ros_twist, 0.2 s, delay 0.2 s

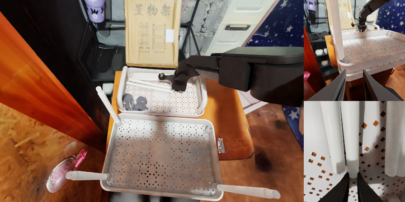R 639 -119 17, 13 -1 -99, 97 -23 13, 12. L 129 178 108, 91 -40 -10, -41 -91 -1, 29. Base. Camera 216 24 613, 50 -1 -86, 0 -100 1

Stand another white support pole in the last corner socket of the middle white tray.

right_twist: {linear: {x: -0.017, y: 0.024, z: -0.009}, angular: {x: 0.05, y: 0.04, z: 0.02}}
right_gripper: {position: 0.000}
left_twist: {linear: {x: 0.000, y: 0.000, z: 0.000}, angular: {x: 0.00, y: 0.00, z: 0.00}}
left_gripper: {position: 0.030}
cmd_vel: {linear: {x: 0.000, y: 0.000}, angular: {z: 0.00}}
